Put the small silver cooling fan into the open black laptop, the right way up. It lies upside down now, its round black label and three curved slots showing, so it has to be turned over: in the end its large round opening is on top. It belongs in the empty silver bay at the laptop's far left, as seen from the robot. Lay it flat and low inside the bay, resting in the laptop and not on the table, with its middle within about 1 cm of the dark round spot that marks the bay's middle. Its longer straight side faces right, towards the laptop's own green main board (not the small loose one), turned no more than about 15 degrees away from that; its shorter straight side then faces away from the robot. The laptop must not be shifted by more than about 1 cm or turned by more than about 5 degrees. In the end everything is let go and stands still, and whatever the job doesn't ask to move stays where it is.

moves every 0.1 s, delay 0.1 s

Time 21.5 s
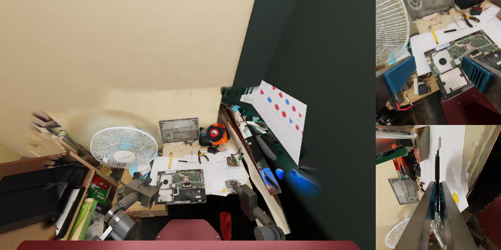C545 R572709327480557579514582445005e588628213 L452690328526571566593501463074e409630218 E500545

hold
hold
hold
R495495501500501504496 L500498499500500498467
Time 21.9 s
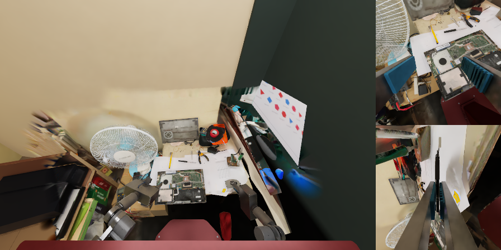C545 R572708327480557579514582444005e588628213 L452690328526571566593501463074e409630218 E500545

R489491501499501508496 L501497498500499496467
R477483502497503515496 L503493495500497492487
R467475504496504522496 L505490493500495489500
R456468505495505529496 L506488491501493487500
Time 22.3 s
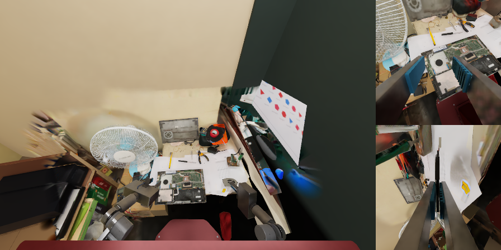C545 R565702328472555579498582442005e589627212 L454687327530568566593492465043e408629216 E500545

R451465504494505532496 L506487490501493485500
R451466503492505533496 L507487489500493484500e497494482
R453468502490504533496 L507487490500493484500
R455469501489503533496 L507487490500493484500
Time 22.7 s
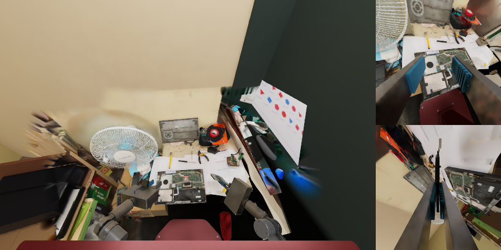C545 R544689329454546576457564436005e593627214 L457681323538560570592471475042e408627208 E500545

R457470500488502533496 L506486490500493484500
R459473498486501532496 L506486489500494484500
R461475498485501532496 L507486489500494484500
R462476497483500531496 L507487489499494483500
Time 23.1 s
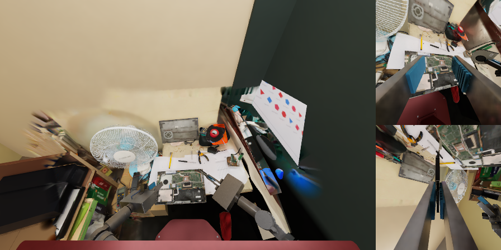C545 R526676329437533570433522429005e598628220 L460675319544550574585450483042e407624201 E500545

R464478496482498531496e484504511 L506487490499495483500
R463479494481497530496e476504509 L506486490499496484500
R463479494480496530496 L507486489499496483500
R466481493479494529496 L507486489499496483500
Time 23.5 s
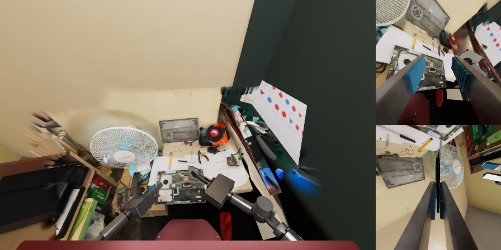C545 R508667326421517559439466429005e593629227 L462668315550538578568428491042e404621196 E500545

R468482493478494528496 L508486489498496483500
R469484493478492526496 L508486490498497483500
R470484492477491525496 L507486490498498483500
R475485493478491522496 L506487490498498484500
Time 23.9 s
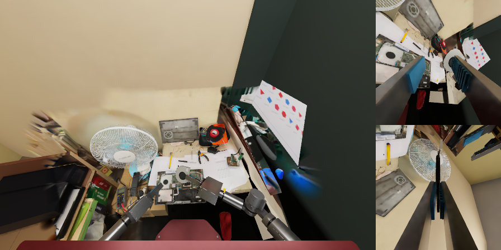C545 R497662323412504548464428440005e587629235 L465662311554528580551414496042e400619194 E500545

R477487493480490520496 L506488490499497485500
R482489495484492517496 L506490492499498488500
R485490497488494513496 L505493494499499491500
R490494498492496508496 L503495496499499494500
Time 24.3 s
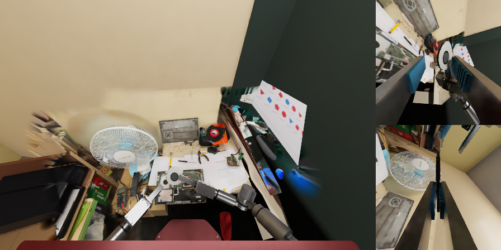C545 R487657320408489537496408462005e582628245 L467657307556517581531405499042e396618193 E500545

R494496499495497505496 L502497498499499496500
R498498500497499503496
hold
hold
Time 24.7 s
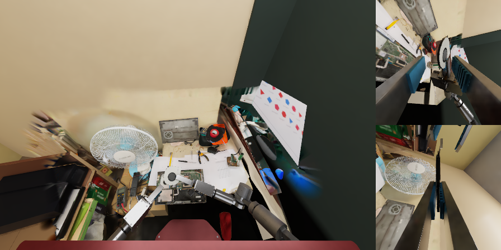C545 R486656320407487535501406466005e580627248 L468656307556516582528404500042e395619194 E500545

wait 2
L503501503505502496500
L507502506509504493500
L511502511515506488500
L515502514520507484500
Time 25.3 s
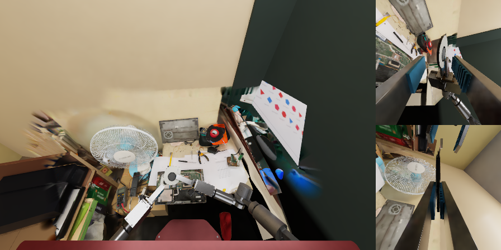C545 R486656320407487535501406466005e580627248 L470657308560504580519402490042e391622204 E500545

L515499517519507486500
L516496518516506488500
L512495514509503494500
L509494509
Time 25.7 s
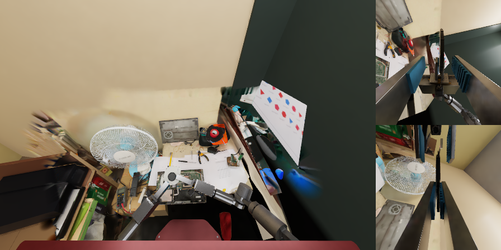C545 R486656320407487535501406466005e580627248 L476658315564474572499406467042e395630230 E500545

L504498503500500500460
L501500501500500500460
L500500500500500500482
hold
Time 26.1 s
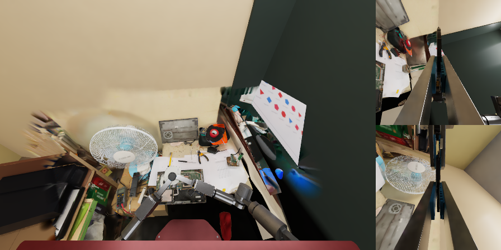C545 R486656320408487536500406466005e580627248 L478657316564473572499406465005e396630232 E500545

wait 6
R500500500500500500529
R500500500500500500529
R504501498502500499513 L497500501
R508502497 L494499502
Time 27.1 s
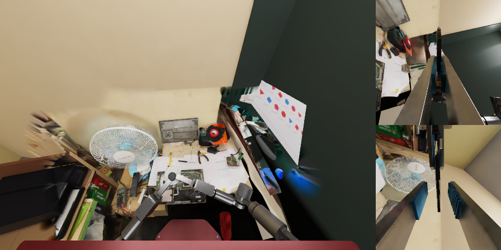C545 R486655320408486535501406467033e580627248 L478657316564473572498406467005e396630232 E500545

R516503494 L490506507494499500496
R523504491 L486514511487498501496
R519504488 L484529513477496502496
R512503486 L485540516469495501496
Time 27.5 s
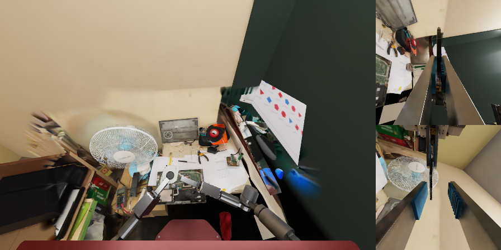C545 R493656317407486535501406466033e584629244 L474661319563484576499402480005e393629229 E500545

R506502485 L484545517467494501496
R502501486 L483547518467492501496
R501501490 L483548519470491501496
R501501494 L484547519473490500496
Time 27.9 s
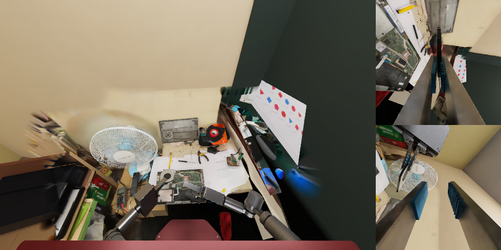C545 R495656311408486535502406466033e587629238 L467681327555524580500404528005e395629221 E500545

R500500497 L485541518480491500496
L486536517486493500496
L488531514490495501496
L491524512493496501496
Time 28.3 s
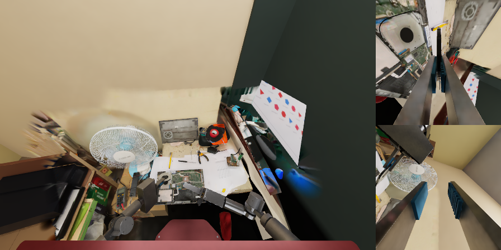C545 R495656310408486535502406466033e587629237 L461700334545547576496416555005e409630223 E500545

Re505500503 L494515508495498500496
Re505500503 L496508506497499500496
L498504503
hold
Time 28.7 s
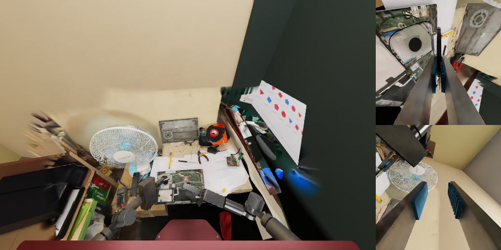C545 R495656310407486535502406467033e588629237 L460704336544551574495419559005e412631227 E500545

hold
hold
hold
hold
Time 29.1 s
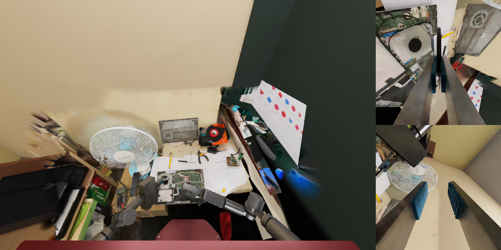C545 R495657310407486535501406467033e588629237 L459704337544551574495419559005e412631227 E500545

hold
L500503500
L500505500
L500508501
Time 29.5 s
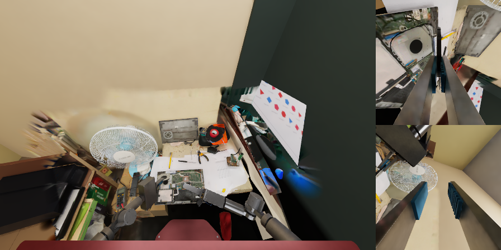C545 R495657310407486535501406466033e588629237 L459705337543552574495420559005e411631228 E500545

L501511501
L501511501
L501510501501501499496
L501507501e488500513
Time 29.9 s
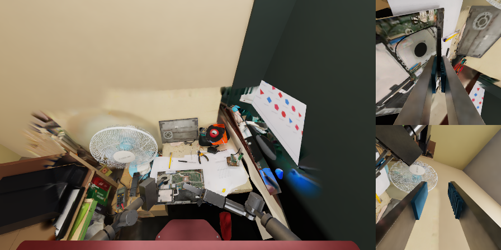C545 R495657310407486535501406466033e588629237 L459710337543551574495419559005e408631232 E500545

L500505501
L501502500500501501519
L501500500500500500519
L501500500500500500507
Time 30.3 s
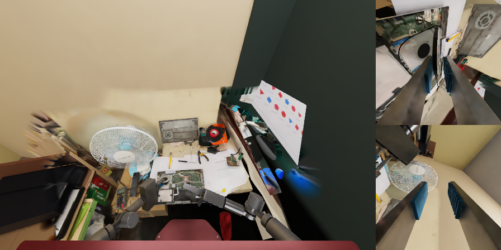C545 R495657310407486535501406466033e588629237 L459712337544551574495419559019e406631235 E500545

hold
hold
hold
L500500500500500500540
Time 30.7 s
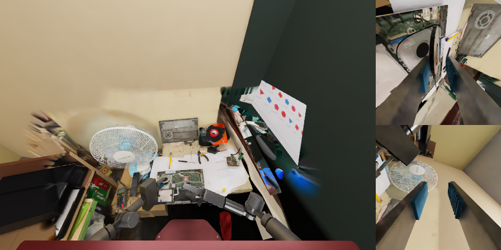C545 R495657310407486535501406466033e588629237 L460712337544551574495419559023e406631235 E500545

L500500500500500500540
L500500500500500500526
L500500500500500500509
hold
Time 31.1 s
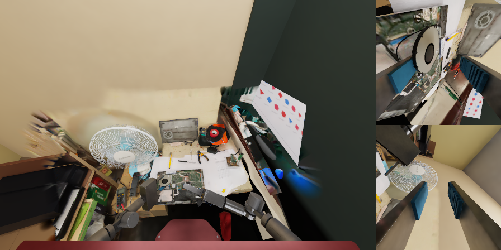C545 R495657310407486535501406466033e588629237 L460712337544551574495419559071e406631235 E500545

hold
hold
L499499499
L498499497
L497499495
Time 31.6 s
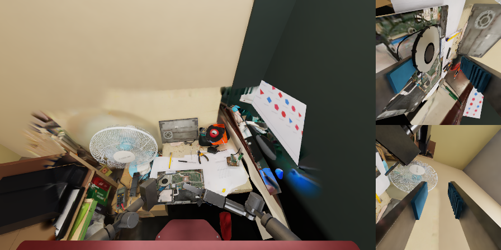C545 R495657310407486535501406466033e588629237 L460711337544551574495419559071e406631235 E500545

L496498493
L495495491
L494493490
L491484485
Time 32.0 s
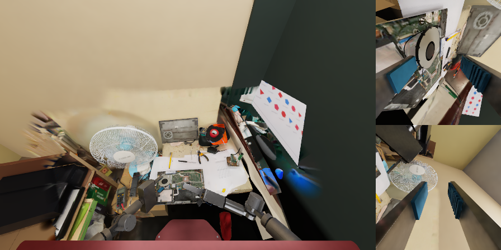C545 R495657310407486535501406466033e588629237 L458710334544551574494419559071e405631229 E500545

L489475480
L488477480
L490480483
L493486488
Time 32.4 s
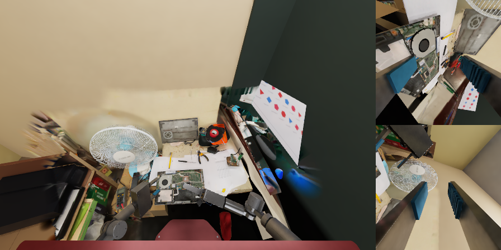C545 R495657310407486535501406466033e588629237 L454700327544551574495419559071e405629217 E500545

L496492492
L498496497
hold
hold
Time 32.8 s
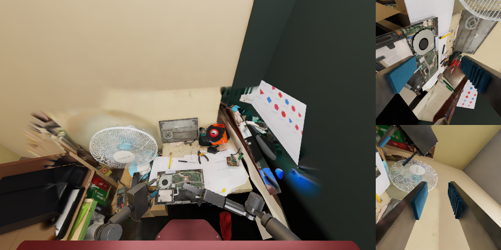C545 R495657310407486535501406466033e588629237 L452697324544551574495419559071e405628212 E500545

hold
hold
hold
hold
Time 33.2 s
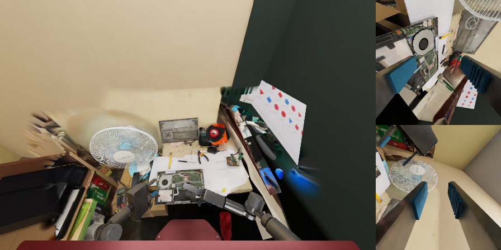C545 R495657310407486535501406466033e588629237 L452697324544551574495419559071e405628212 E500545

hold
hold
hold
hold
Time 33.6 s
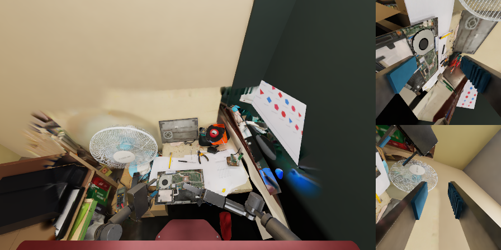C545 R495657310407486535501406466033e588629237 L452697324544551574495419559071e405628212 E500545

hold
hold
hold
hold
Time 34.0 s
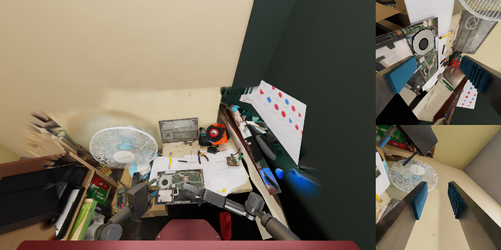C545 R495657310407486535501406466033e588629237 L452697324544551574495419559071e405628212 E500545

done
